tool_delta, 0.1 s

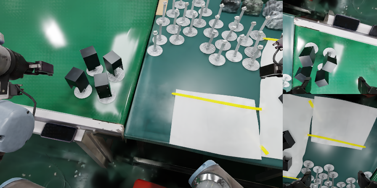R 383 474 353, 3 88 48, -100 2 2, 87. L -352 482 385, -2 88 47, -100 0 -3, 87. Camera 880, -3 85 53, 100 4 0

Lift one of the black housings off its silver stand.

L436455572489504479500
